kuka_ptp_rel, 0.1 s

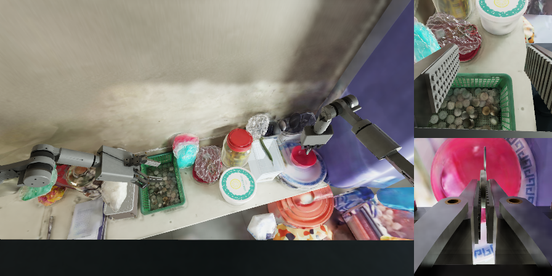R joints -72 72 81 -79 21 84 24, 550 -471 168, 16 -25 -96, -9 -97 23, 3. L joints 69 61 -37 -113 -45 38 7, 368 174 303, 19 -68 -71, -97 -25 -1, 55. Torso joints 386. Base. Head 0 54. Camera 61 1 943, 58 0 -81, 0 -100 1

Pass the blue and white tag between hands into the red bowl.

R: PTP_REL {A1 -0.03, A2 0.15, A3 -0.11, A4 0.53, A5 -0.11, A6 -0.25, A7 -0.32}
R: GRIP(0.0)
L: GRIP(56.1)
